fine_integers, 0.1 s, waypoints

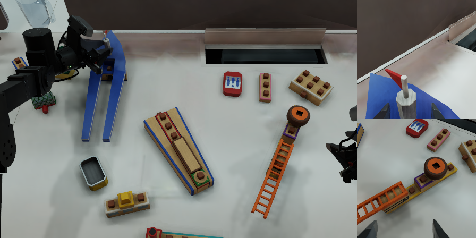R 324 -307 189, 65 40 -65, 53 -85 1, 50. L 666 212 94, 69 -68 -25, -70 -71 -1, 36. Camera -3 -8 719, 57 2 -82, 3 -100 0
32352,-30655,18892,-25571,-7427,-11863,5033,66647,21162,9404,20069,-8347,15649,3611

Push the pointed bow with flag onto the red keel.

32356,-30663,18887,-25691,-7387,-11841,5150,66874,20965,8894,20181,-8275,15405,3560
